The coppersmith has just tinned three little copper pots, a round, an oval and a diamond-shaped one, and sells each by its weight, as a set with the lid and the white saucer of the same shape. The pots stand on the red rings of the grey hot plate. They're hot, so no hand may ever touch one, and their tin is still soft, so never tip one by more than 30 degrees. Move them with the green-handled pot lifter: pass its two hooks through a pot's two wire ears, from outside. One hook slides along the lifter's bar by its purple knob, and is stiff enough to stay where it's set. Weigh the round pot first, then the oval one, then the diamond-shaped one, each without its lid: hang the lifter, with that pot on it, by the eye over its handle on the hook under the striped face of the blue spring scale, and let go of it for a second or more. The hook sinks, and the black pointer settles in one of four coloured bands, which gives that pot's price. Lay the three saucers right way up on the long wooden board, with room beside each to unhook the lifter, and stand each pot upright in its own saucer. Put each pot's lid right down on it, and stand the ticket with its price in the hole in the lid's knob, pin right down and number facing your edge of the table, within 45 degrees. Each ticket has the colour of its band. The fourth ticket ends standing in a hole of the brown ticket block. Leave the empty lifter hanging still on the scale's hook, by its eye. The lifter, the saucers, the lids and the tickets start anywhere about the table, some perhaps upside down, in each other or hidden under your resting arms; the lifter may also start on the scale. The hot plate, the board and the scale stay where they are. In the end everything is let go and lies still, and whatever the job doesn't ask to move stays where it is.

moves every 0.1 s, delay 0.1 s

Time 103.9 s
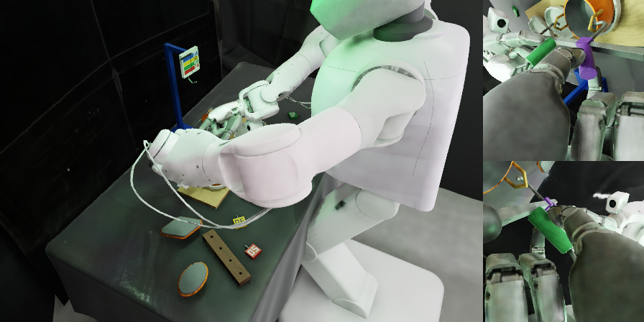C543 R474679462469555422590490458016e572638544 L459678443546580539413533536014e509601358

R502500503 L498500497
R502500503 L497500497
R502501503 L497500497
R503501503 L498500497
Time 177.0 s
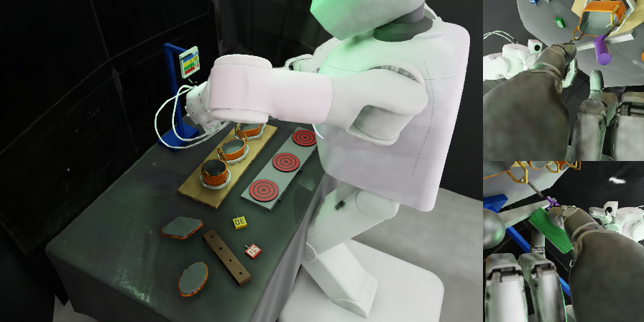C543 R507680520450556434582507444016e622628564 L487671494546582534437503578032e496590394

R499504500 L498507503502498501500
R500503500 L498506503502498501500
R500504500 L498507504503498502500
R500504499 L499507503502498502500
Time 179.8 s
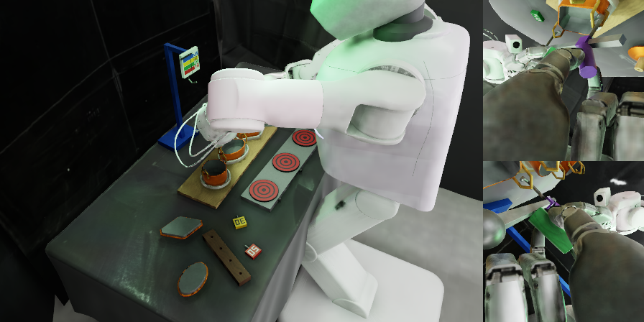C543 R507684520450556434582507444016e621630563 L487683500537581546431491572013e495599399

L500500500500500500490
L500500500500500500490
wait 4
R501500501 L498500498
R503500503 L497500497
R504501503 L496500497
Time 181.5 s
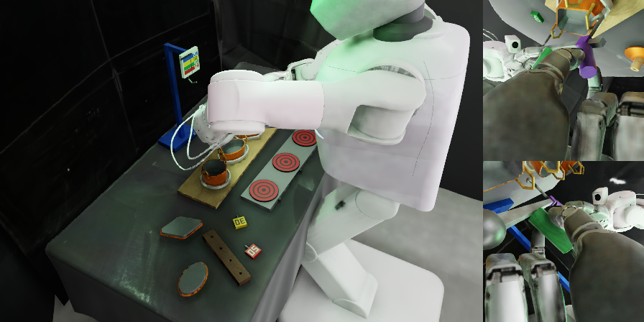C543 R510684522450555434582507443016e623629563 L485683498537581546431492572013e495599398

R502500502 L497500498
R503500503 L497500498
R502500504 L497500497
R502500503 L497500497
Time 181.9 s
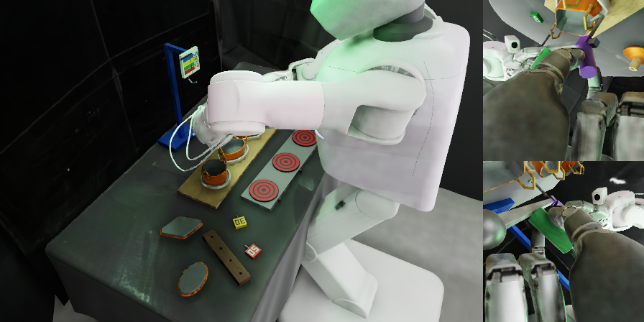C543 R511684523449555434582507443016e623628563 L484683497537581546431492572013e495599397

R502500503 L497500498
R501500502 L498499499
hold
hold
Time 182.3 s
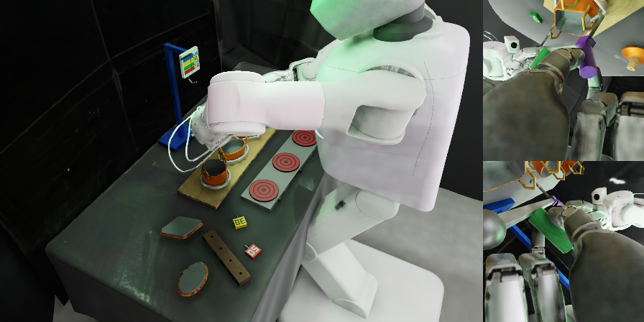C543 R511684524449555434582507443016e624628564 L483683497537581546431492572013e495599397

hold
R499501500500500501490 L497501497500499501490
R497502499500499502490 L496501495
R498501500499499503490 L498496498498499503490
R501499502497499505490 L501491501496499505490
R503499504495500505490 L502489503495500506490
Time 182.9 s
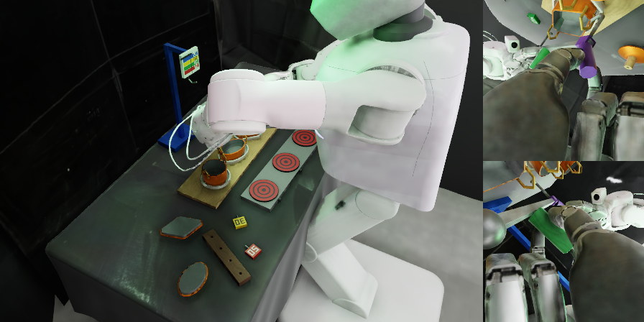C543 R511685523448552432583509444016e623629563 L483682496534583545430490571013e495597396

R503499504495500505490 L503488504494500506490
R502499503496500504490 L502492502496499504490
R503499503496500503490 L502493503497500504490
R505499505496500504490 L504491505495500505490
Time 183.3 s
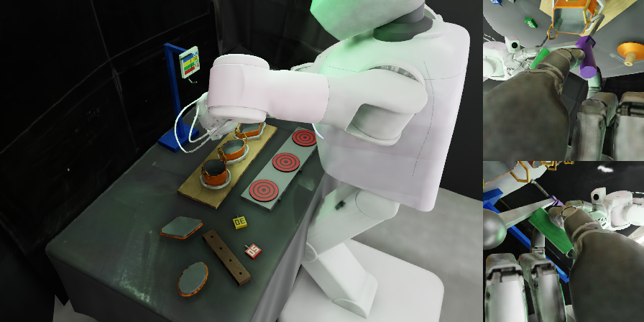C543 R512684525445543428582511444016e624631563 L484677497528588539431490572013e496591398

R503500504498501503490 L502494504497500503490
R503499504 L502498503
R505497506501500499490 L504499505501499499490
R502493504504500496490 L500498501503499496490
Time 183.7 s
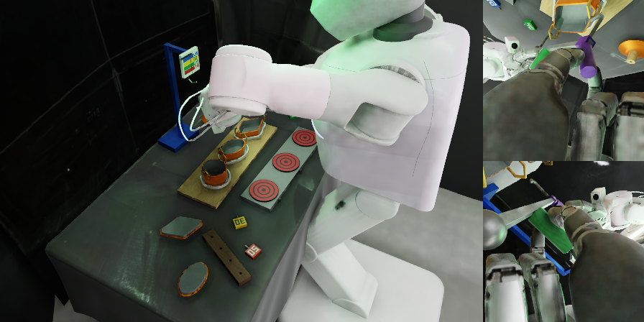C543 R514683526444540427582512443016e625630562 L486675499525590536432490572013e496589399

R498489500506500494490 L496498496505499495490
R498492499504500497490 L496499497504500497490
R498492498504501496490 L496500497504500496490
R497489497506501494490 L495501495506499493490
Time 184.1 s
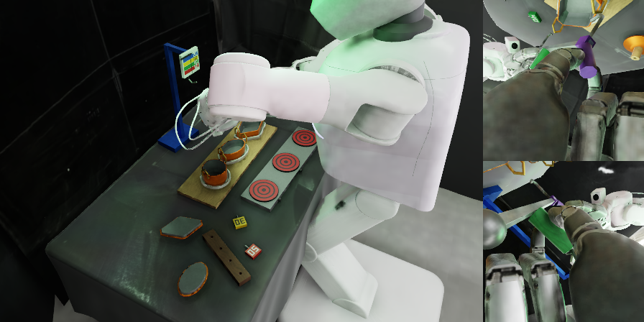C543 R513679526447548430582510444016e626626564 L485674499531586542431490572013e496591397

R497492499505500495490 L496501496505499495490
R498493500502500498490 L500497501
R499491501 L503492505
R500491501 L506492507
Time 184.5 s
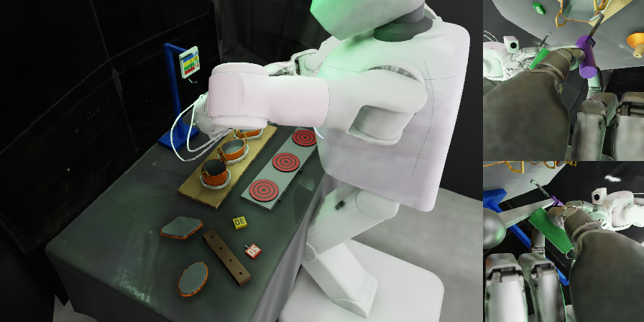C543 R513676525449554433583509444016e627623564 L484674498535582546430490571013e496593394

R500493500 L509494508
R500494500 L509494509
R500494500 L509494509
R499494500 L509494509
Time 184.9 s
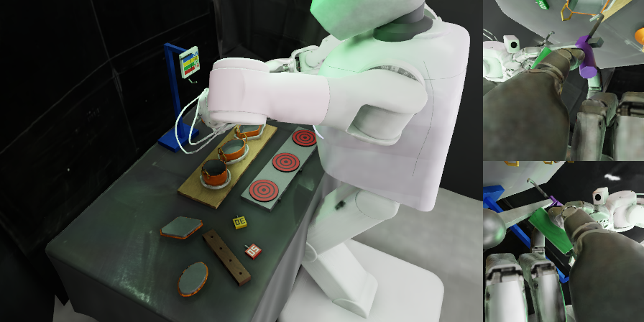C543 R513673525449554433583509444016e628622565 L488671501535582546430490571013e496592396

R499493500 L509494509
R500494500 L508494509
R500495500 L507495508
R500497500 L504498504500500499524
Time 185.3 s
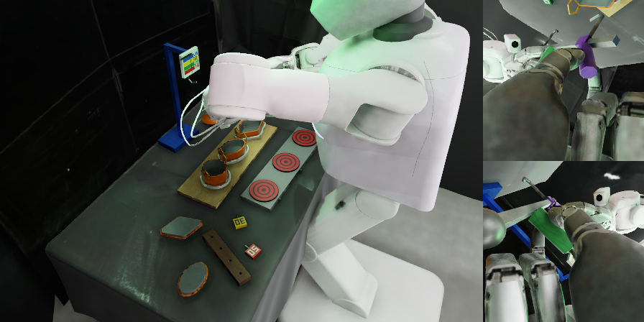C543 R513671525449554433583509444016e629621565 L491669505535582546430490571013e496590398

L502499501500500499524
L501500500500500500516
hold
hold
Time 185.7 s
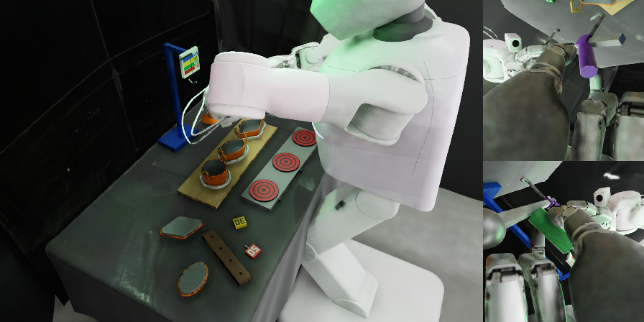C543 R513670525449554433583509444016e629620565 L492668505535581546430490570032e496590398

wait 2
R500495500 L499491498
R500489500 L497482496
R500486501 L495476495
R500485501 L495474495
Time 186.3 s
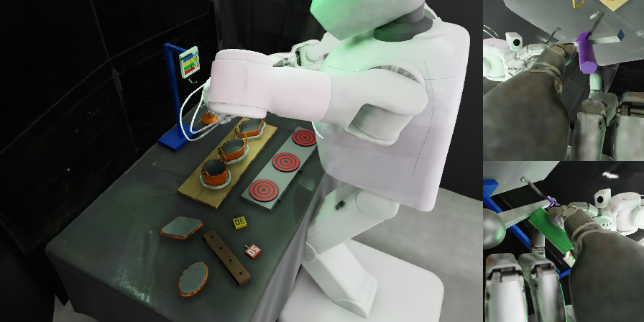C543 R513667525449554433583509445016e630619565 L491663504535582546430490571032e497587396

R500484501 L495473495
R500484500 L496472494
R500486500 L496475495
R500488501 L496478496
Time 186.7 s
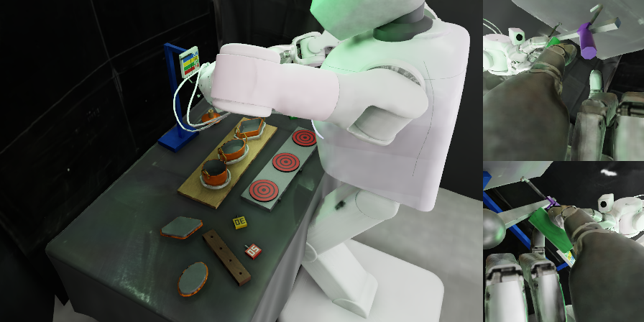C543 R513660525449554433583509445016e631616565 L489652502535582546430490570032e499582390

R500494501 L499488497
L500497499
hold
hold
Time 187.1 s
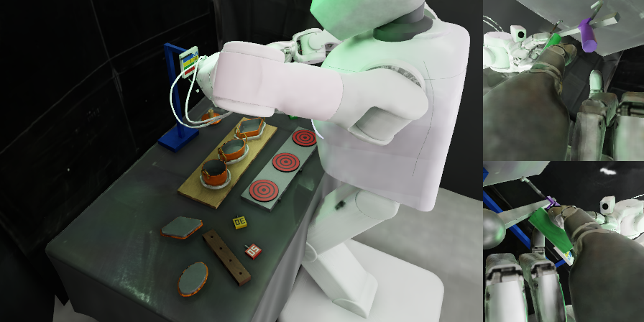C543 R513658525449554433583509444016e632615565 L488647501535582546430490570032e500580388

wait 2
L497503496499500501500e500501499
L486512485497499504500e501500495
L472523470494497509500e502500490
L462532456490496512500e504500485
L455538442487495514500e505500481
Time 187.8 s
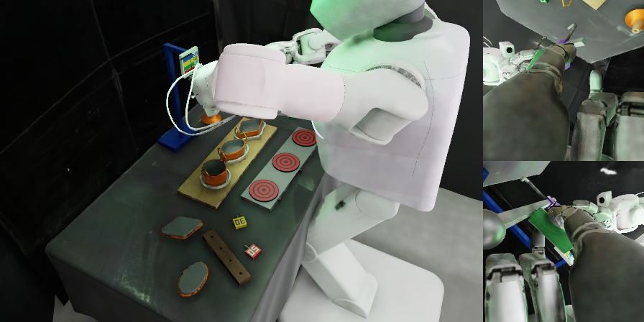C543 R513658525449554433583509444016e632615565 L480655491526588541429488570032e501580385

L454541429485495516500e507500478
L456542419483496516500e508501476
L462542412482497514500e509502476
L470540410482498513500e510503476
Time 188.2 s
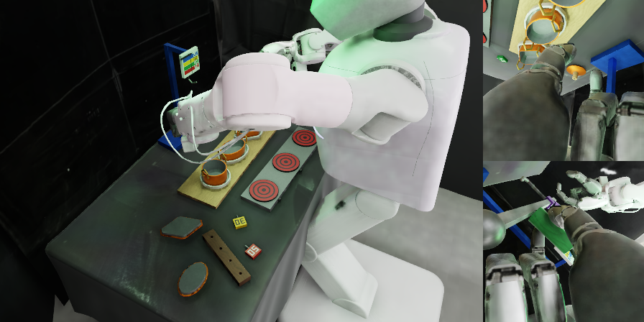C543 R513658525449554433583509444016e632615565 L460673459501598519428488568032e504581375

L479537412483499511500e510504477
L488533417484500508500e510504479
L495528426485501506500e510504481
L500523440488501505500e508504485
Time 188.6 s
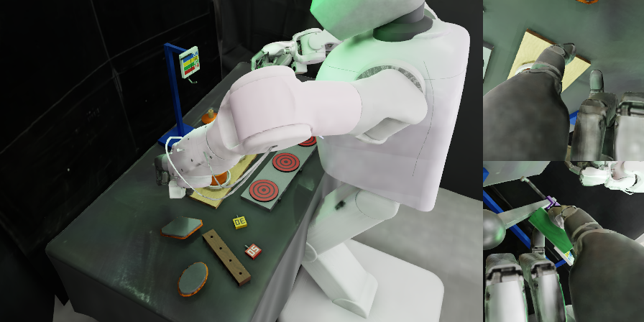C543 R513658525449554433583509444016e632615565 L452689422486599493429495571032e508582366

L502517456492501503500e506503489
L502509475496501501500e504502494
L501502492e502501497
hold
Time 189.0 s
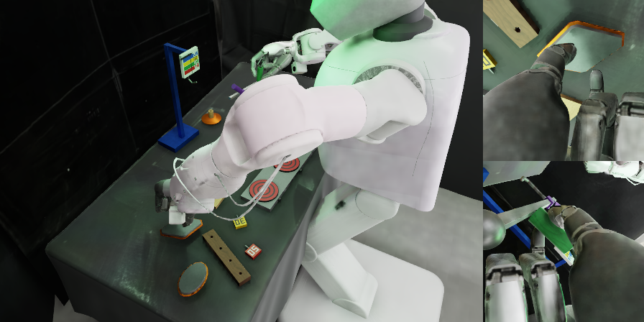C543 R513658525449554433583509444016e632615565 L453695406482597483430500572032e510583362

hold
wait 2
R496500499e497503500
R486502496499501500490e488510501
R473504491498502500490e476518501
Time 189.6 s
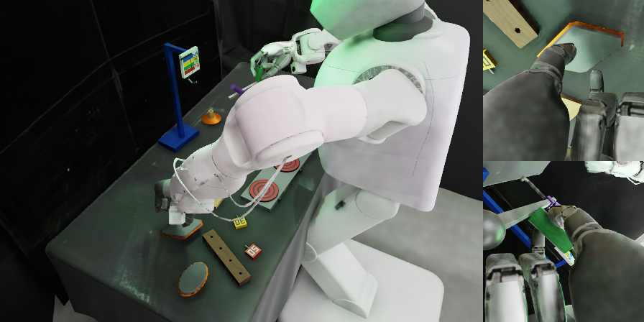C543 R511658525449554433582508444016e630617565 L452695406482597483431500572032e510583362

R462504485497502500490e464523500
R454504477497502499490e455525497
R450503469497502499490e448525493
R450500463497501499490e445522488
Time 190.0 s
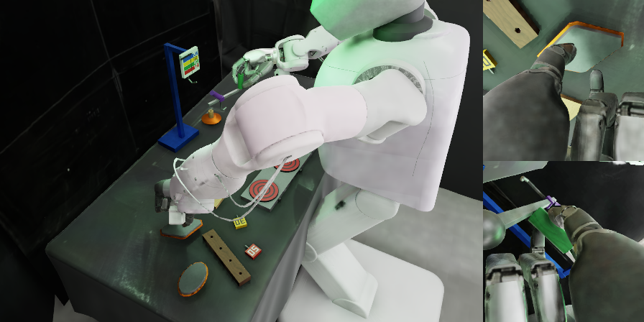C543 R494661518447552433580504440016e614626565 L452695406482597483431500572032e510583362

R452498458498500498490e445517484
R457495455e448511482
R466494458500499499490e455506482
R475495466e467503484
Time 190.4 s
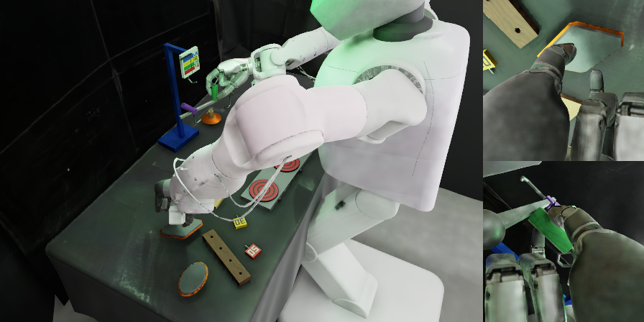C543 R474660501448552432580500440016e593632559 L452695406482597483431500572032e510583362

R486496479500499499490e480502490
R495498492e493500496
R498499499
hold
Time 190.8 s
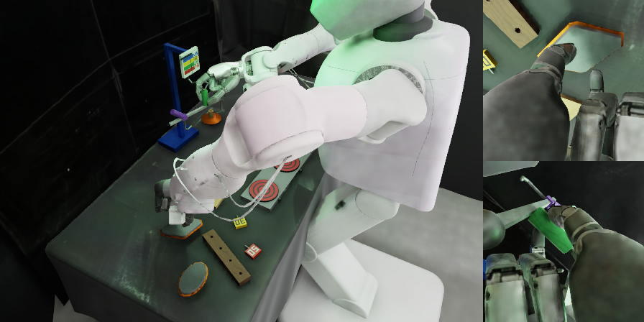C543 R469659494450553432580499441016e585633555 L452695406482597483431500572032e510583362

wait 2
R496499502
R493499504500500501490
R491498505500497501490
R490499506500495501490
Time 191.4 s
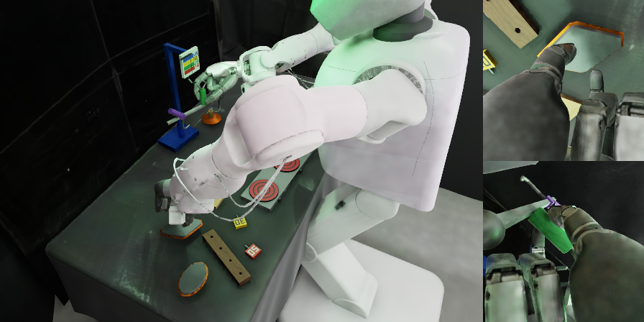C543 R467659496450553431581500441016e583633555 L452695406482597483431500572032e510583362

R489499507500494501490
R490500507500492500490
R490501506500492500490
R490503506500493500490
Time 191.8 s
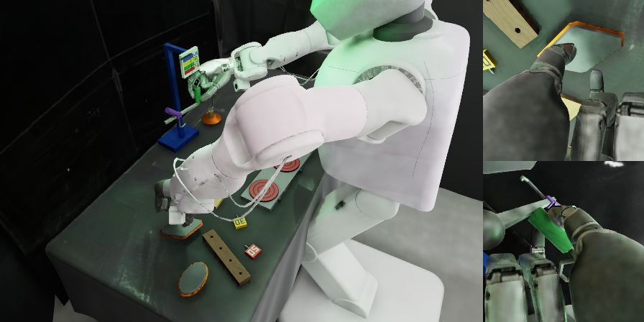C543 R463659499457553427586500450016e580632554 L452695406482597483431500572032e510583362

R492504505500494500490
R493505504500495500490
R495506502500497500490
R498506500
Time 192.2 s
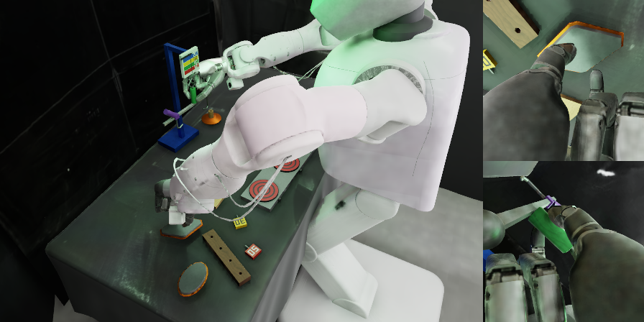C543 R459661501463553423590500457016e577632552 L452695406482597483431500572032e510583362

R500506500
R500505500
R500503500500499500539
R500501500500499500539
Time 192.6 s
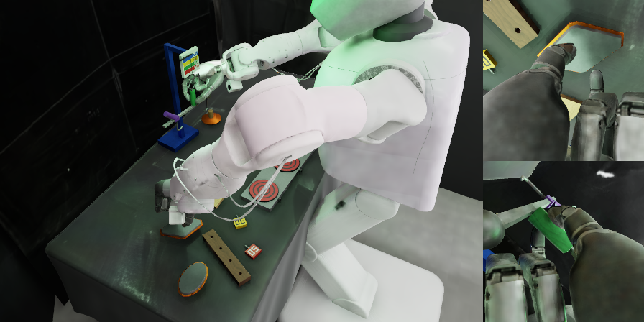C543 R459663501464553423591500458019e576632551 L452695406482597483431500572032e510583362

R500500500500500500526
hold
hold
hold
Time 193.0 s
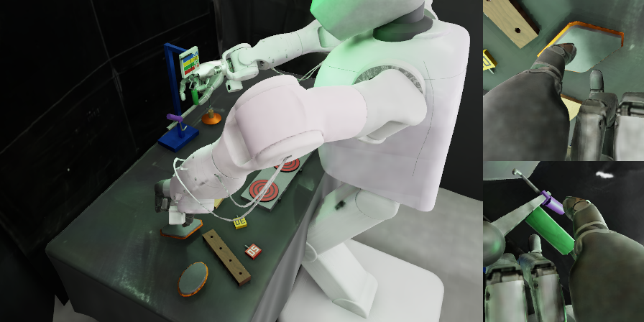C543 R459663501464553423591500458048e576632551 L452695406482597483431500572032e510583362

hold
R502498504
R503496507
R505493510
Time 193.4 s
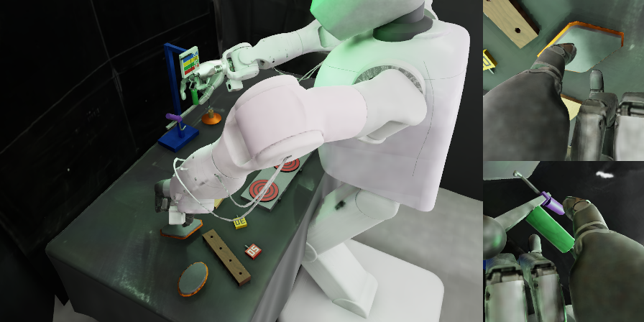C543 R459663502464553423591500458048e577632552 L452695406482597483431500572032e510583362

R507490512
R511484519
R515479524
R517478526
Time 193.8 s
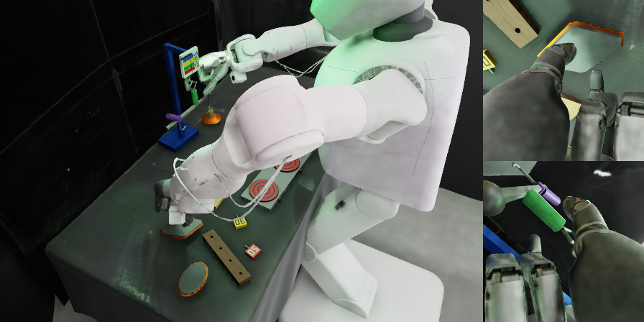C543 R463657509464552423591500458048e582629556 L452695406482597483431500572032e510583362

R517478526
R515480524
R514481521
R508489511
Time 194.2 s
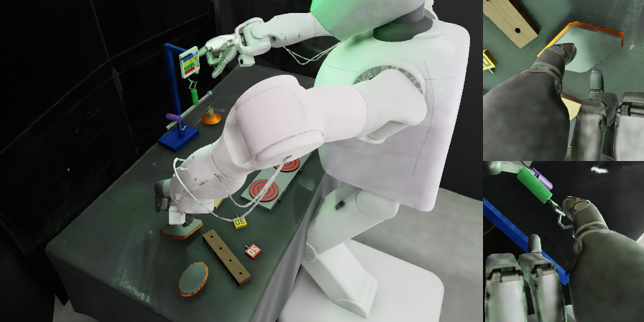C543 R471648519464553423591500458048e590625561 L452695406482597483431500572032e510583362

R502497503
hold
hold
R496516507502504498500e498504498
R487554529509513493500e495514494
